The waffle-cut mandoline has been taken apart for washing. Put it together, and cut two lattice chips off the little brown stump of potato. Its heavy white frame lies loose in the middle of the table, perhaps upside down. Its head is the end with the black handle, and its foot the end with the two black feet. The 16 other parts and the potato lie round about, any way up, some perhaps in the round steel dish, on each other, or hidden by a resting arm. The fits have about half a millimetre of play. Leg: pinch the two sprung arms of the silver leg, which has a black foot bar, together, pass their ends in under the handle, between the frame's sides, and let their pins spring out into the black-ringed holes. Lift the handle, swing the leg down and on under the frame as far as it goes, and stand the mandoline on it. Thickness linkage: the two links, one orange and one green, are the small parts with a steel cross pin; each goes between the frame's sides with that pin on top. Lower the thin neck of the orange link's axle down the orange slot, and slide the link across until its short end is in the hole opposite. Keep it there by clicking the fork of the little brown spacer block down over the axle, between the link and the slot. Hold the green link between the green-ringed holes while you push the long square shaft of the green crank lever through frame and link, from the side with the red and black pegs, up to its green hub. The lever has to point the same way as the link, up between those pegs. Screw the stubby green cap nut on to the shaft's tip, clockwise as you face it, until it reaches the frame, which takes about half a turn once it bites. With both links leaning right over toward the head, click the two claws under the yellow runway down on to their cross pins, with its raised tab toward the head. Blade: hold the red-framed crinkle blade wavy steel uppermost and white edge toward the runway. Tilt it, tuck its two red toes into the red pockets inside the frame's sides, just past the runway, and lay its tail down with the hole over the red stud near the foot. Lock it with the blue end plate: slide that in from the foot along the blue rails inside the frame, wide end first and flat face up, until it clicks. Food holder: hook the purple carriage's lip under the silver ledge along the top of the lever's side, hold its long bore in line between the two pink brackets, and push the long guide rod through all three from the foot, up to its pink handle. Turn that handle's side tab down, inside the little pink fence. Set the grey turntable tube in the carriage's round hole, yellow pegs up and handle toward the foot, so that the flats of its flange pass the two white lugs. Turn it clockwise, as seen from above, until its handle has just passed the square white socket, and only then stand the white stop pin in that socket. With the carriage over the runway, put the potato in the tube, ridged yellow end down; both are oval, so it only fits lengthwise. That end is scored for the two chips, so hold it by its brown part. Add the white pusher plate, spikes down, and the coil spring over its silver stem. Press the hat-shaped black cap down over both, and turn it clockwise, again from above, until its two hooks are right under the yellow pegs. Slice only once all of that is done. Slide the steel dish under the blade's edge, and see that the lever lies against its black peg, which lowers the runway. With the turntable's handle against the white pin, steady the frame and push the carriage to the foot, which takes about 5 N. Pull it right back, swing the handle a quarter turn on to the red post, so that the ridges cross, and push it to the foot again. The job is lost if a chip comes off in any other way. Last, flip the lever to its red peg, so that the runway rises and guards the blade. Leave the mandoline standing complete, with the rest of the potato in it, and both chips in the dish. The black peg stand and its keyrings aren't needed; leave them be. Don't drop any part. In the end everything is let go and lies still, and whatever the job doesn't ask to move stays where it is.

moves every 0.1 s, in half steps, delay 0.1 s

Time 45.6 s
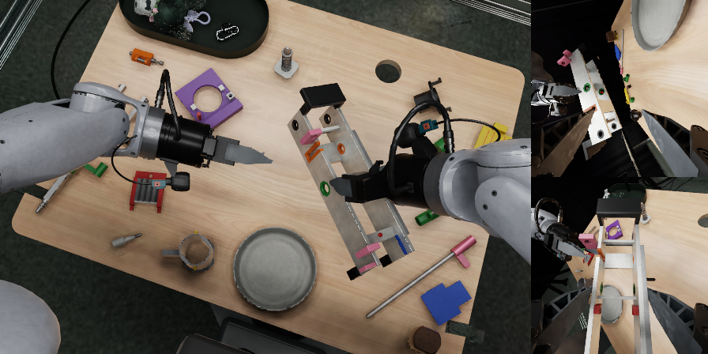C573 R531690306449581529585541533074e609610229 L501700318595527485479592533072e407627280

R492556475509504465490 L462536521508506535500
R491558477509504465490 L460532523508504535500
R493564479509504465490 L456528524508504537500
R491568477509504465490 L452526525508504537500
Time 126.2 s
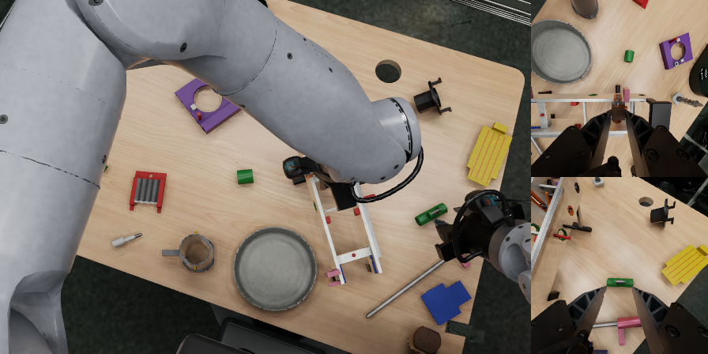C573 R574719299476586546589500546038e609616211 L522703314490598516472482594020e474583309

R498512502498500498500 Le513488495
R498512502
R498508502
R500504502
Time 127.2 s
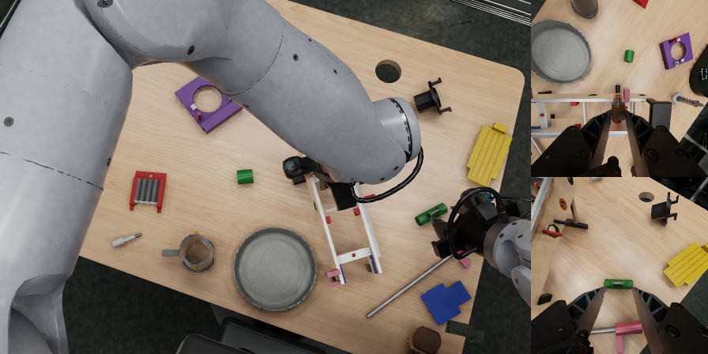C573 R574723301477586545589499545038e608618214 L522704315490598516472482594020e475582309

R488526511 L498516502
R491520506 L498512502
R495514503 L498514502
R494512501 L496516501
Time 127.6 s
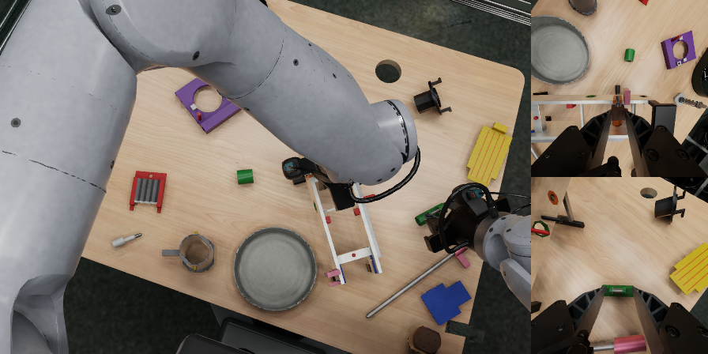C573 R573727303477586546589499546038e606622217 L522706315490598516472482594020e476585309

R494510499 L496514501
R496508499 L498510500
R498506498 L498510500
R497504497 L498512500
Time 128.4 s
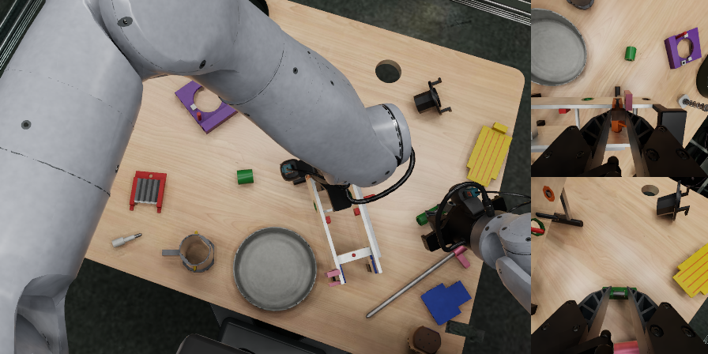C573 R572729304477586545589500546023e606623218 L521710316490598516472482594020e476587309

R498502498500500500478
R499502496500500500478
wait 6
L498504500
L498506502
L498506502
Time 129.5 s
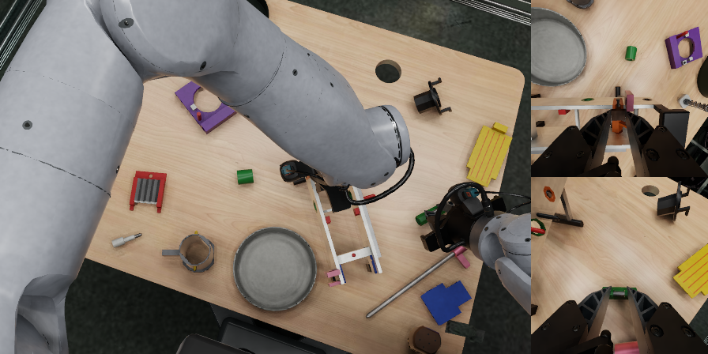C573 R572729304477586545589499546023e605623218 L521711316490598516472481594020e476588309

L498506502
L498508500
L498508500
L500506500
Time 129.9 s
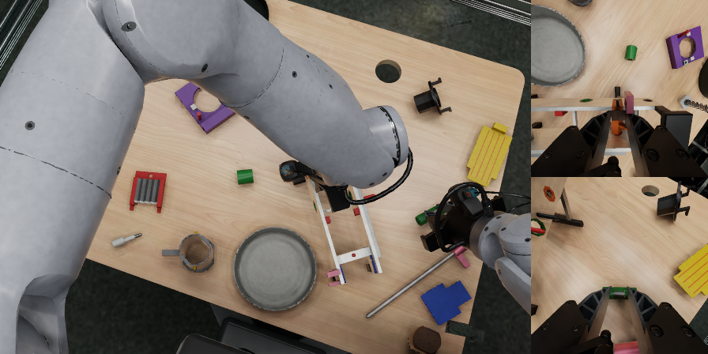C573 R572729304477586545589499546023e605623218 L521712316490598517472481594020e476589309

hold
hold
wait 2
L500502502
L498504502
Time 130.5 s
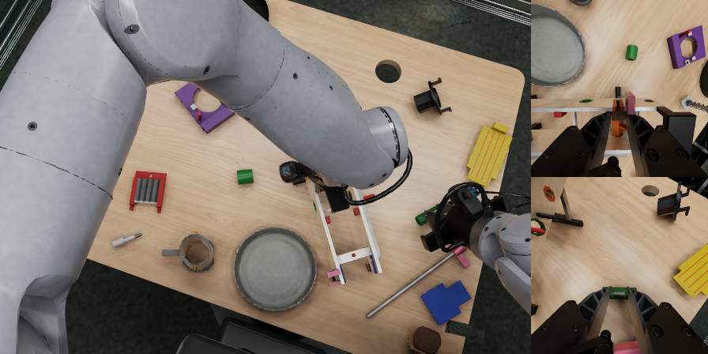C573 R572729304477586545589499546023e606623218 L521713316490598516472482594020e477589309

L498506502
L498506502
L498508502
L498508502
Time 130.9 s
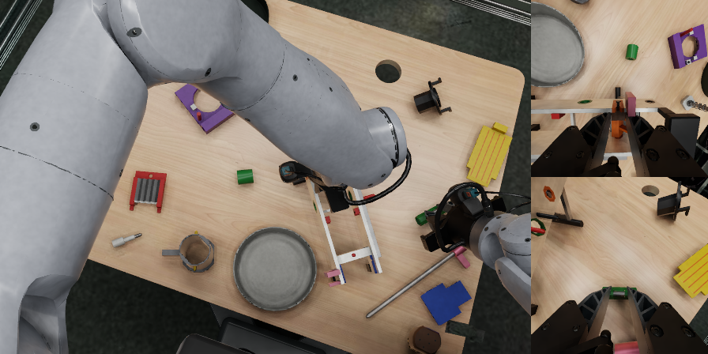C573 R572729304477586545589499546023e605623218 L521714316490598516472482594020e477590309

L500504500
hold
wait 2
L500502500500500498514
L500502500500500498507
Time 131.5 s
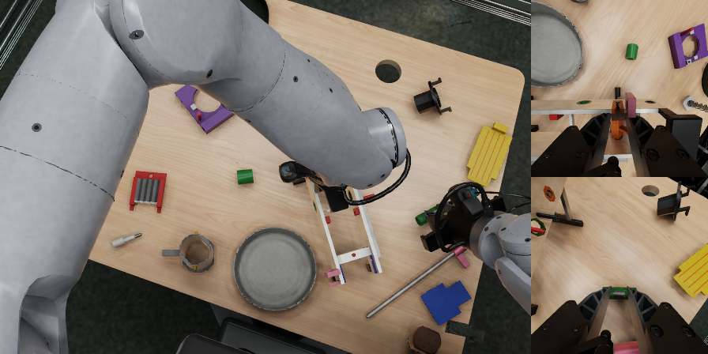C573 R572729304477586545589499546023e606623218 L521714316490598516472482594020e477591308

hold
hold
hold
hold
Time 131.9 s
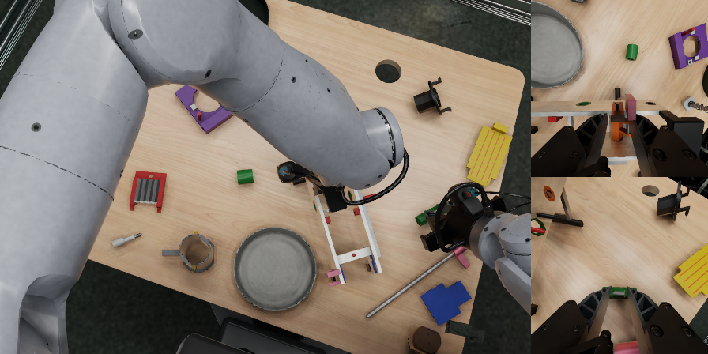C573 R572729304477586545589499546023e606622217 L521715316491598516472482594026e476590309

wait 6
R500486500 L502482498
R500472498 L503464495
R497442507 L510444490
R493418514 L515432484
R480412521 L500452480495496495500
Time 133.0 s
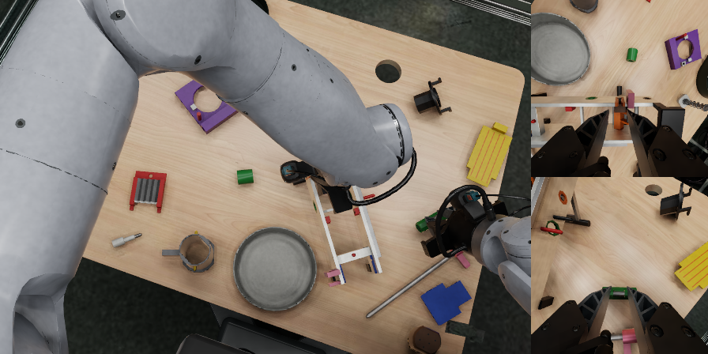C573 R570721301477587543589501546023e608619215 L522705313491598515472483594026e474585309

R467422520 L479480478490492492500
R461426519 L466494475486490491500
R451434519 L465498483485488489500
R443442521505502503490 L462502494485484489500
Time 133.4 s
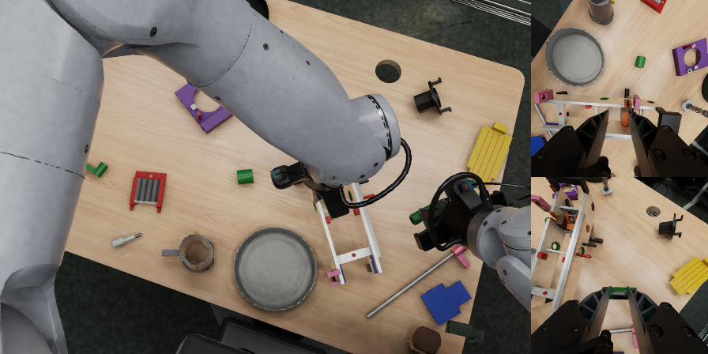C573 R564710301478587543589500545023e610616213 L519702309497600507466492594026e468581311

R435446519505502503490 L456506497485484489500
R459464517507500503490 L471504498490490494500
R453472517505500503490 L467504499493488495500
R444472515502504502490 L460504497490484492500
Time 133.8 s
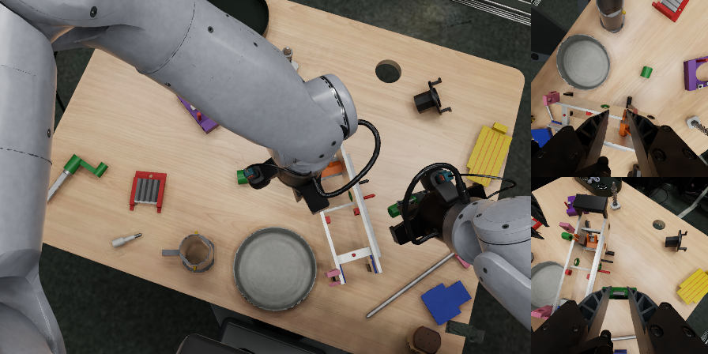C573 R554704302478587544590500544023e609617214 L513702308504600499457503590026e456581313

R420464518505502505490 L449508499488480490500
R450476515505500505490 L467504499492488494500
R450480515 L461506500497486497500
R440482515502502502490 L451506499496480493500
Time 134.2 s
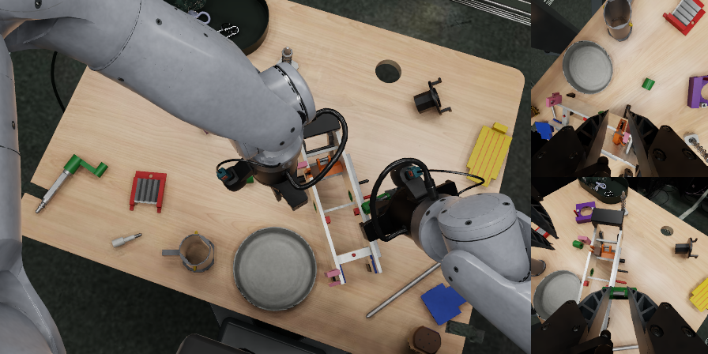C573 R543701302478587545590501543023e606621217 L506703307511599493448512585026e446581313

R418478516 L432508499492476494500e417510486
R446482514 L457506499495486497500e444510490
R448486514 L454508498498486500500
R440492515 L438508497500480500500
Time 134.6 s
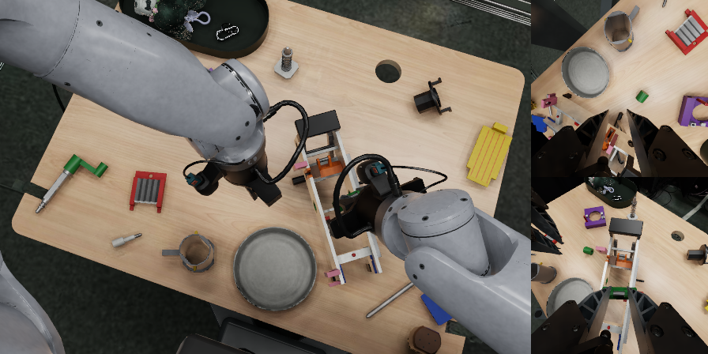C573 R532699303478587545590501543023e602627222 L497704307516598492439516577026e433582310

R420492516 L420510501502476500500
R447492512 L449506501500486500500
R449498509e477512536 L449506501503488503500
R441506513500500500490e469514546 L435506504506486507500
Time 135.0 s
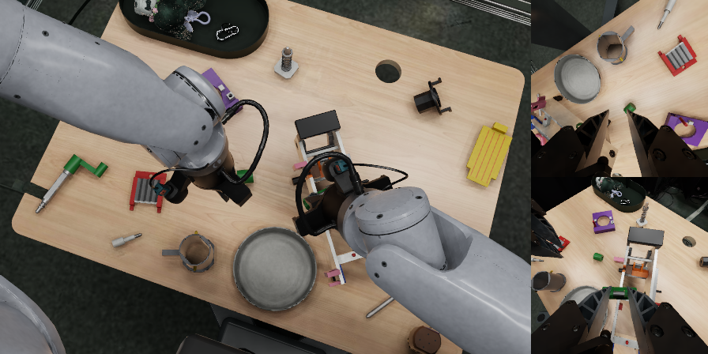C573 R520700304477587545590502543023e596633227 L485705308517598495430516569026e423582307

R428502518 L420510501504482509500
R451496517 L451504503503488505500e460506478
R451506511502498502490 L449504503504492507500e462506478
R445518512 L437508504506492509500
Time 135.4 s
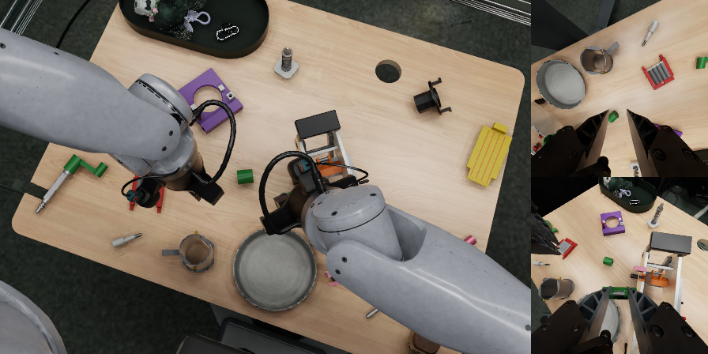C573 R509703305478587544590501544023e588637234 L472706309513599501423509563026e414582302

R431522511500498502490e454518541 L423510503507490511500
R453510510e471504535 L449506501504492507500
R463516517 L449506503504494509500
R461532519 L436508506507496511500
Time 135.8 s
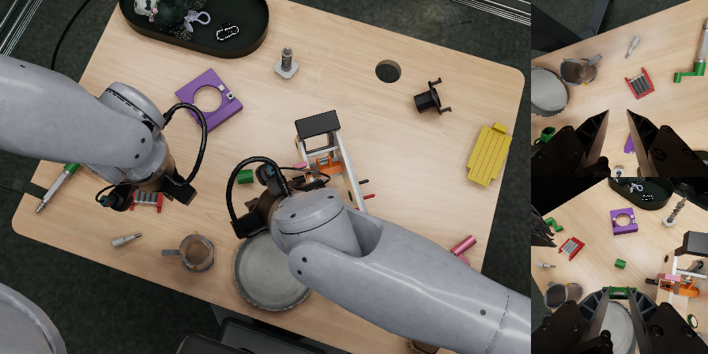C573 R499708305477587543589502545023e582640238 L462708310507600505419503559026e408582298

R449544511 L423510505507494513500
R465526508 L449506503504494507500
R479528507 L451506503501496506500e472506476
R484542512 L436508508504498509500
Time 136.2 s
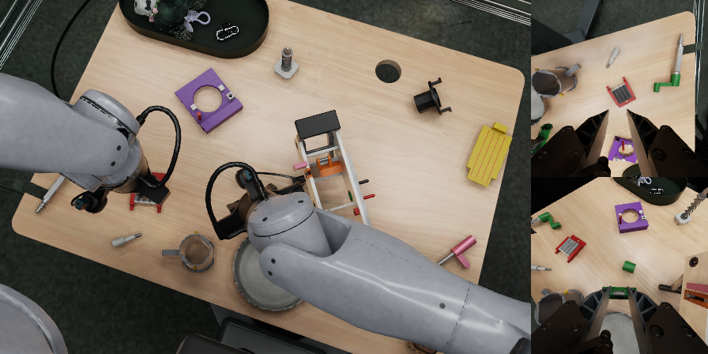C573 R492716306477587544589501545023e575643241 L449709311501600509418495557026e403582293

R485556507 L422512507504496509500
R490532508 L449508503501498506500
R495506507 L450510505
R496492511 L437512510501500504500
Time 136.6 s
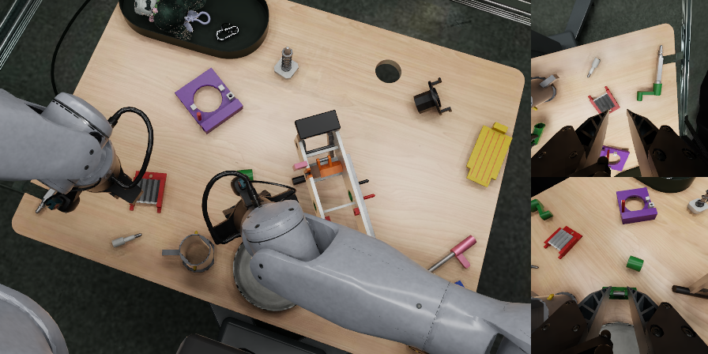C573 R490725305477587543589501545023e571645241 L438711313497599511418491557026e397583288

R498492511 L420516510501496506500
R498492511 L450510505e477510468
R498492511 L450514505e479512472
R498494511 L443520509
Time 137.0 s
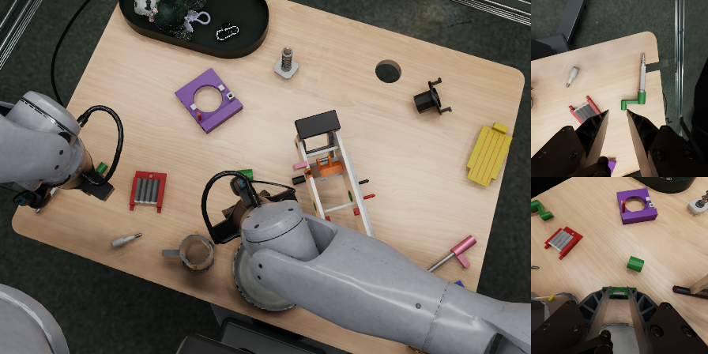C573 R490725305477587543589501545023e571645242 L428713315495599512418489556026e393584283

R500494510 L432524507
R501496506 L450518507
R501498506 L464520506
R501498506 L472526502
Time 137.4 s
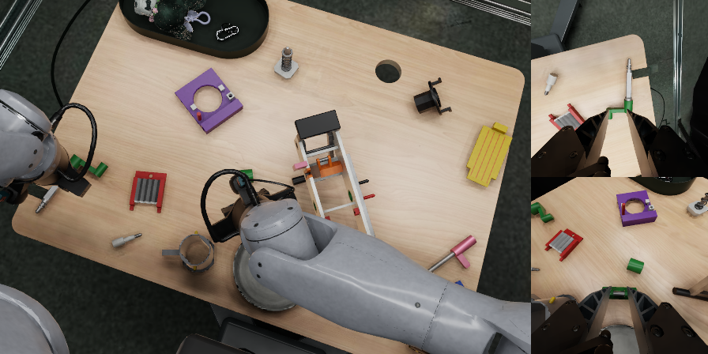C573 R490724306477587544589502545023e571645242 L417717317496599512417490555026e392586281

R501498506 L476524501
R501496504 L480518500
R501496504 L484516502
R501498504 L486514501
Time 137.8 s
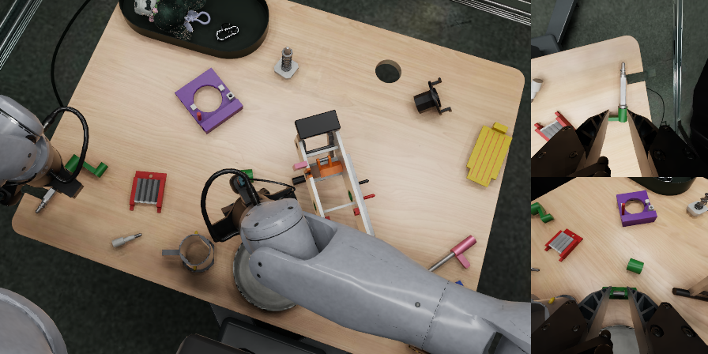C573 R490724306477587544590502545023e571645242 L414721317495599512417489555026e394586283

R501498504 L490510500
R501498504 L490508500
R501498504 L492508502
R501498504 L490510502
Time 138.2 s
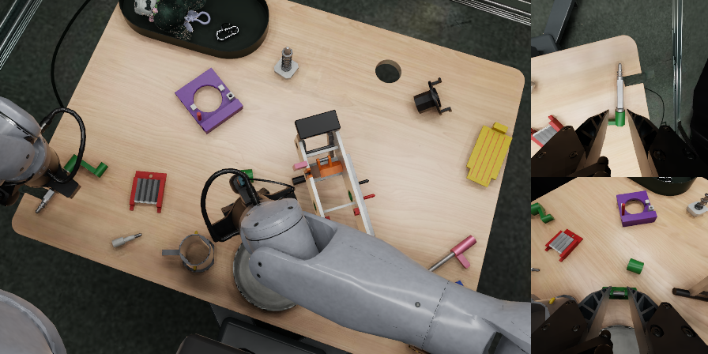C573 R490724306477587544590502545023e571645242 L412723318495599512417489555026e395587285

L492510500
L494506499
L496502499
hold
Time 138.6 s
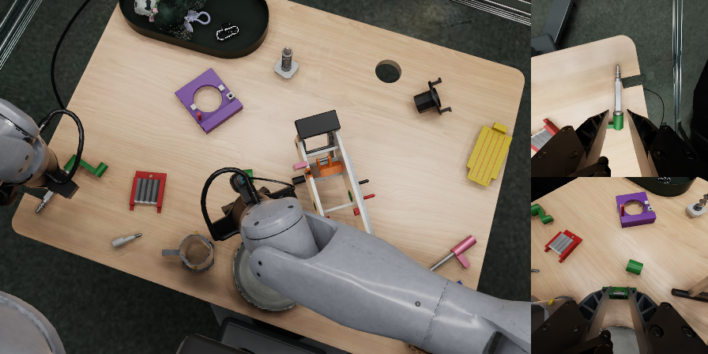C573 R490724307477587544590501544023e571645242 L411724318495599512417489555026e396588286

hold
R500514500 L497514503498502500500
R500524502 L497524503
R500522498 L496520501498502500500
R499514494 L498516498
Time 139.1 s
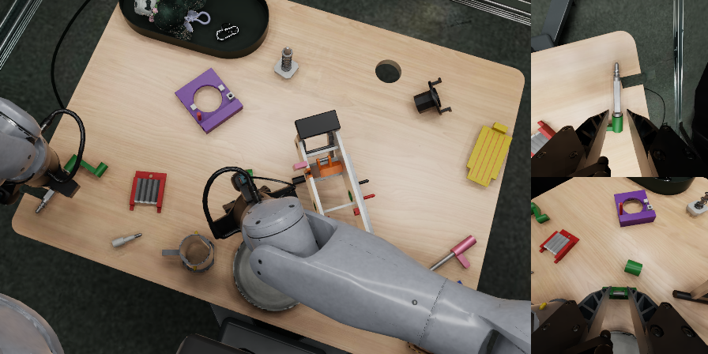C573 R490726308477586545590501544023e570645242 L411727319495599511418490556026e398589289

R496508493 L498516500
R498508492 L498516500
R499506494 L498514498
R499506494 L498510500
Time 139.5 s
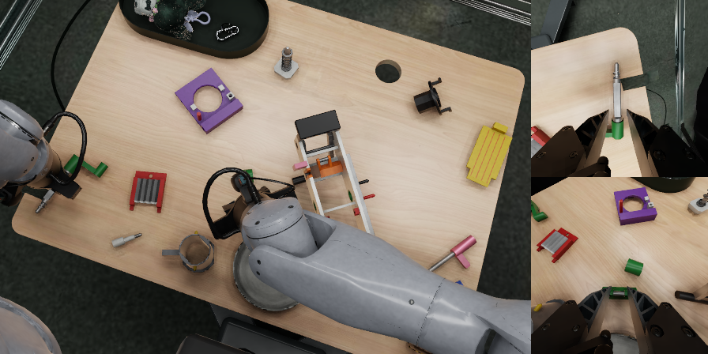C573 R490727308477587544590501544023e570645242 L411730319495599511418490556026e400591291

R499508494 L500510500
R499508494 L500512500
R498508492 L500512498
R498506492 L498508498
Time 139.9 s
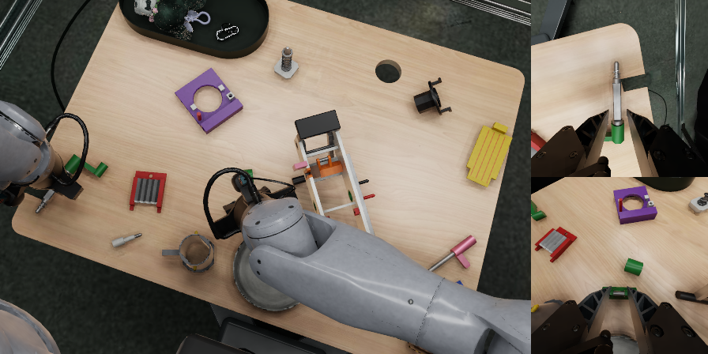C573 R490728308477586545590501544023e569645242 L411732319495599511418490556026e401592292

R498506492
R499506494
R499504494500498500514 L500500500500500500474
R498504492500498500512 L500500500500500500474
